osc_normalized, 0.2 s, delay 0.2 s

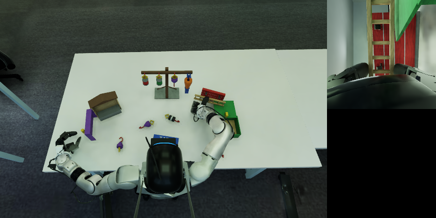R 426 -230 78, 87 -49 -2, 0 4 -100, 37, tips -30 64 129, -30 108 124, -56 44 53. L 222 441 81, 73 -68 -6, 68 73 -2, 29, tips 24 64 122, 29 105 124, 53 41 49. Camera -126 -10 995, 48 1 -88, 0 -100 -2

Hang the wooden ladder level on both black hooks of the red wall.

[0.001, -0.006, 0.001, -0.005, 0.002, 0.003, 0.52, 0.000, 0.000, 0.000, 0.000, 0.000, 0.000, 0.000, 0.000, 0.000, 0.000, 0.000, 0.000, 0.000, 0.000, 0.000, 0.28, 0.000, 0.000, 0.000, 0.000, 0.000, 0.000, 0.000, 0.000, 0.000]
